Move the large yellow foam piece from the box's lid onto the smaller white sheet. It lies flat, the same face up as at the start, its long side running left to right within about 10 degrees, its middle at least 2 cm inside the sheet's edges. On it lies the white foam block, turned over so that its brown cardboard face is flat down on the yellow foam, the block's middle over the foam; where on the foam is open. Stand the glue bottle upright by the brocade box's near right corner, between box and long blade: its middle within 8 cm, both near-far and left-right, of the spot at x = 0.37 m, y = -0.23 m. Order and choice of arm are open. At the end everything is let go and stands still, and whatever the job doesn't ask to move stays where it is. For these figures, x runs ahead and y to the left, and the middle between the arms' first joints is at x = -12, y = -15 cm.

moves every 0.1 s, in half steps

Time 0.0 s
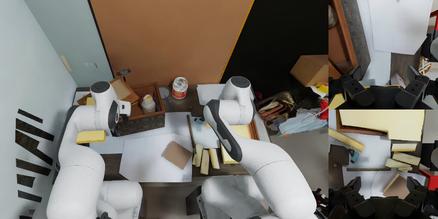C559 R568715359498600501506501400085e575633239 L443719352500600499505499400085e449632235

R497508498497488501460 L508506495498502499460
R493514496494478501460 L515512491498504496460
R486532492489456503460 L534524483497510493460
R483540490486438503460 L544530478495512492460
R481550486483430504460 L561542469493516489460
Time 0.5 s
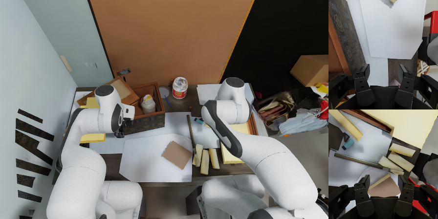C559 R565722356498600492543494410048e578631245 L450724348504600495497495400048e447633235

R481550486485426505460 L569548465491518488460
R481550486483424504460 L572552462491520488460
R480550487483422504466 L572552462491520488466
R479552489483424504475 L574552463492520486475
R479550489483424504484 L573554465492520486485
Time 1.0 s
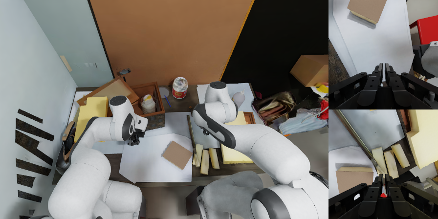C559 R559735351505597477592486463004e582627258 L468737338514598485477488403004e442632237

R481550488486424503494 L574554463491520488494
R480552487486424503500 L574552463490520487500
R480554487483424504500 L576552464490520487500
R480554487483424504500 L573552465492520486500
R479552492483422504499 L573552465492520486499
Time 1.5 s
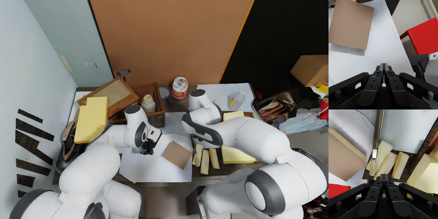C559 R553748348521594472593490535001e579625271 L487750328521594473458484411002e440628249

R480550490483422504499 L572552462491518488499
R481548488485428502499 L563544470492516490499
R480546490486434503499 L554538477494514491499
R486534492491452504499 L537522485495508492499
R493524496494468501499 L525518490497506493499
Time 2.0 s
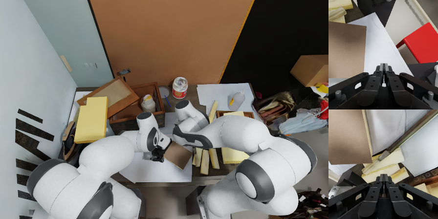C559 R549759344533591476559500580001e574624279 L500760321524590465446482418002e444625263

R499510502497484501499 L512508496
R499504502 L506502499
hold
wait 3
R498518508 L501516503500498500499
R496534514500498500499 L500534507500496500499
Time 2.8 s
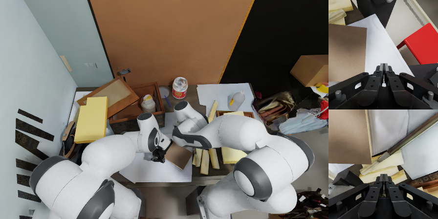C559 R549762345534591477556500583001e572625282 L501762321526590465446483418002e446625266

R495560509 L502562508
R497570501 L504574505
R498570496 L506572506
R499564497 L506566506
R494544494 L509546512
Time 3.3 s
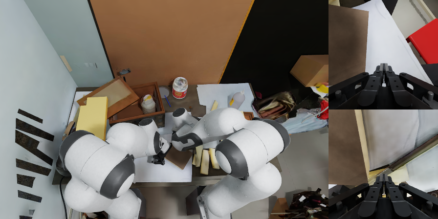C559 R548778345534591477555501583001e563627295 L501778322526590465446483417002e456626283

R491530488 L514532516
R489510479502506501499 L513512524500506500499
R491504473502512501499 L507504528500512500499
R493500470502526501499 L496502533500528500499
R495498466502538501499 L490500539498538499499
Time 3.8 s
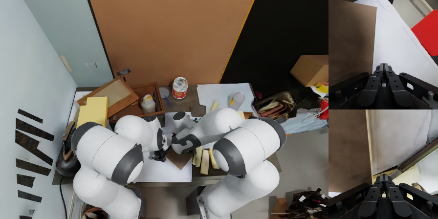C559 R547781340531591473567499575001e562627296 L502781328521590462435484426002e461628292

R493498463499548502499 L492500547497548501499
R490498459500554500499 L493500554499554502499
R485498456500556500499 L499502556501556503499
R481498455502554501499 L501502552500556500499
R478498463501548503499 L505502545499550502499
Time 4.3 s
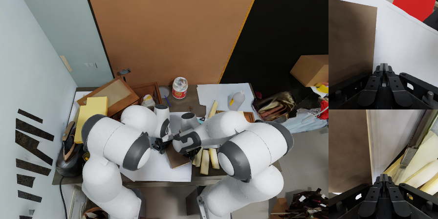C559 R545781329515591461594499534001e565626293 L500781341500590457408483466002e465632300

R478498470502544501499 L508502540499544502499
R482498480502530501499 L509504527499530502499
R487498487502518501499 L508504514500518500499
R499490494502508501499 L496496502500510500499
R509484501 L489486498
